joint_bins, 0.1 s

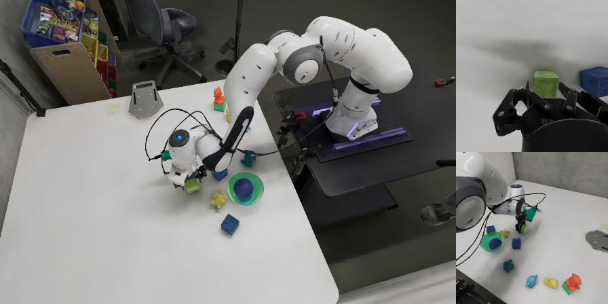R joints -8 66 14 -79 -21 142 -82, 702 52 34, 0 0 -100, -99 -15 0, 78. Camera 679 550 1040, -15 -52 -84, -96 27 0

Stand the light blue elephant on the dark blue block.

127 121 129 123 129 126 128 228
